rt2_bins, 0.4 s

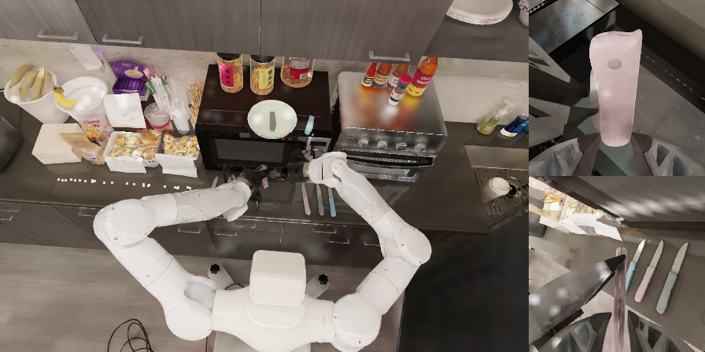R 476 45 237, 15 80 -58, 29 -60 -74, 11. L 509 78 231, 80 -31 -51, -13 75 -65, 20. Camera -84 34 1216, 50 3 -87, 10 -100 2

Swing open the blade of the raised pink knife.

0 128 127 129 128 128 128 255 128 128 128 128 128 128 146
